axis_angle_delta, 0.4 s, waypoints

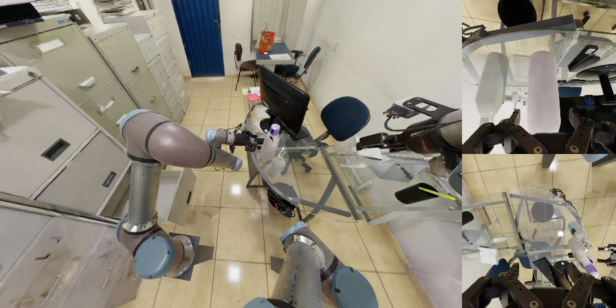R 370 -369 433, 48 -2 -88, 3 100 -1, 87. L 600 -45 168, 24 -90 -35, 97 26 0, 87. Camera 57 26 771, 58 12 -80, 13 -99 -5

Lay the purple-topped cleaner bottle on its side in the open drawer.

right gripper: 8.8
left position: 1.7 -5.4 -2.2; rotation: -0.89 0.36 -0.28 0.1; gripper: 8.7
